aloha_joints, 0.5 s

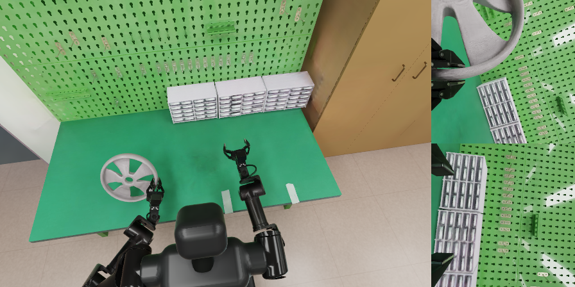R joints -12 -9 9 -87 -6 -2 -3, 651 -203 261, 98 11 14, 10 -99 8, 107. L joints 14 45 -24 -116 18 2 34, 484 244 195, 100 -3 1, -3 -95 -30, 19. Camera -128 -49 1390, 56 -4 -83, -11 -99 -3
[0.236, 0.793, -0.416, -2.033, 0.319, 0.035, 0.598, 0.18, -0.204, -0.151, 0.150, -1.516, -0.103, -0.027, -0.045, 1.00]

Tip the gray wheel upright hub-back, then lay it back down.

[0.174, 0.803, -0.350, -2.164, 0.617, 0.526, 0.554, 0.00, -0.204, -0.151, 0.150, -1.516, -0.103, -0.027, -0.045, 1.00]
